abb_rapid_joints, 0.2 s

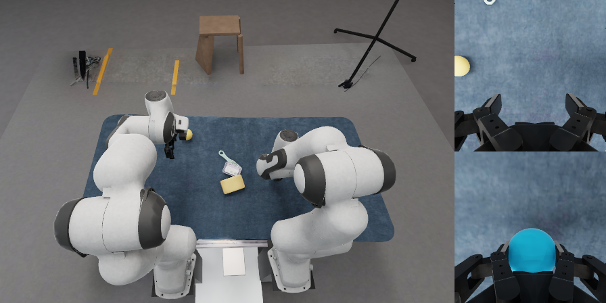R joints -3 -2 7 -163 0 160 49, 361 -229 81, 0 0 -100, -100 0 0, 51. L joints -1 -18 0 -146 1 127 45, 418 244 255, -1 1 -100, -100 3 1, 85. Camera -166 30 1181, 52 -2 -86, -4 -100 0
T_ROB_R: MoveAbsJ [-2.9,-2.0,6.5,-162.9,-0.1,160.5,48.6], vmax, fine, tool0;
T_ROB_R: g_MoveTo 50.6;
T_ROB_L: MoveAbsJ [-1.1,-18.3,0.0,-145.8,0.8,126.7,45.0], vmax, fine, tool0;
T_ROB_L: g_MoveTo 85.0;

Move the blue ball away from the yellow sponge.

T_ROB_R: MoveAbsJ [-7.4,-4.2,1.2,-166.5,-0.4,162.1,38.9], vmax, fine, tool0;
T_ROB_R: g_MoveTo 10.6;
T_ROB_L: MoveAbsJ [-1.3,-6.1,-0.1,-138.3,0.1,131.8,44.8], vmax, fine, tool0;
